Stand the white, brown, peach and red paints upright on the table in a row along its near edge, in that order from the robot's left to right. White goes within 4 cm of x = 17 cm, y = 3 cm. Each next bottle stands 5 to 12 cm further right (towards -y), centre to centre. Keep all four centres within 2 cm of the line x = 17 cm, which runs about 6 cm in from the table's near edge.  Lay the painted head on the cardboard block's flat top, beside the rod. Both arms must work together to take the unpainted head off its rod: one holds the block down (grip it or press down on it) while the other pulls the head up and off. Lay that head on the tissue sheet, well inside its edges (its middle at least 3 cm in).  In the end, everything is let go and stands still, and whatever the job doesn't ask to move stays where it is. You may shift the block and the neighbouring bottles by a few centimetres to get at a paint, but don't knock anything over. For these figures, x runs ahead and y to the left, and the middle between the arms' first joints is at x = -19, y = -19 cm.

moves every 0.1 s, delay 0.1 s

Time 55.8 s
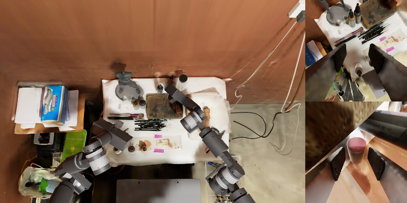C573 R523827369461567563430434528041e581764259 L467791307522590538586500449043e412774260

R499501500500499500495
hold
hold
hold
hold
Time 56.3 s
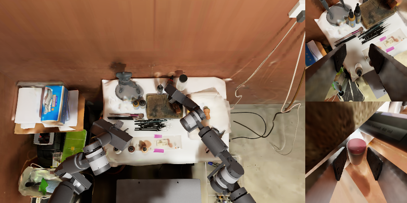C573 R523827369461567563430434527036e580762260 L467791307522590538586500449043e412774260

R499501500501500501500
R498502501502500502500
R500503500501500501491
R500501500500501500491
hold
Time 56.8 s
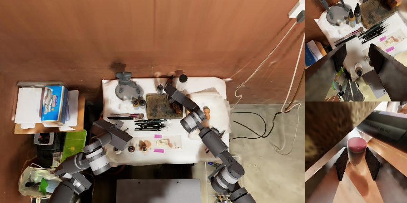C573 R522827370460565564431432526031e581763259 L467791307522590538586500449043e412774260

hold
hold
R499500500501500501506
hold
hold
